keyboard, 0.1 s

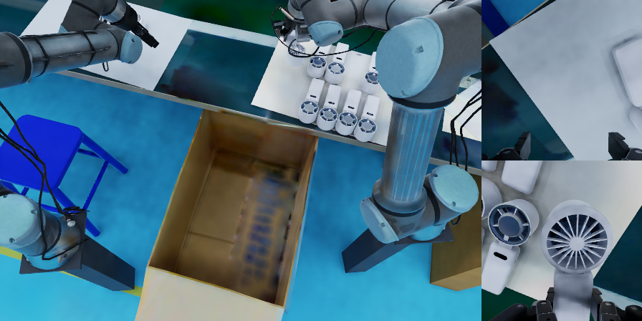R 161 961 901, -2 96 28, -100 0 -10, 42. L -306 963 903, 31 91 28, -67 0 74, 87. Camera 1061, 0 90 43, 100 1 0

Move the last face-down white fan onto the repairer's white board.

R> a13 s4 q7 x40 L> d20 s2 e5
